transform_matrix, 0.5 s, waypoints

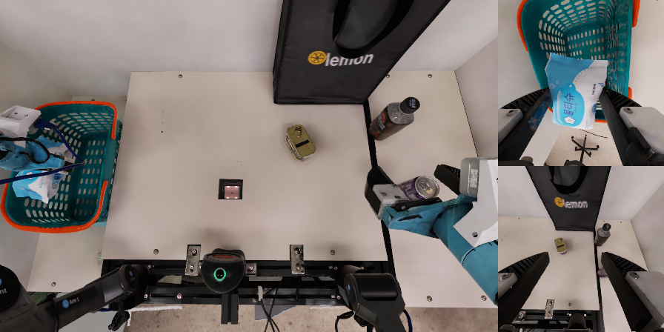R 204 -280 461, 75 1 -66, 3 -100 2, 92. L 276 476 285, 10 23 -97, -16 -96 -25, 79. Camera 111 -25 834, 28 1 -96, 0 -100 -1
right matrix: 0.662 0.029 0.749 0.204 0.034 -0.999 0.009 -0.280 0.749 0.020 -0.663 0.461; gripper: 0.092
left matrix: 0.982 -0.160 0.103 0.276 -0.180 -0.956 0.231 0.476 0.062 -0.245 -0.967 0.285; gripper: 0.079

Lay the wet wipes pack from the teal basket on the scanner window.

right matrix: 0.716 -0.018 0.698 0.225 -0.098 -0.992 0.075 -0.260 0.692 -0.122 -0.712 0.452
left matrix: 0.867 -0.441 0.231 0.282 -0.484 -0.856 0.182 0.298 0.118 -0.270 -0.956 0.290; gripper: 0.057
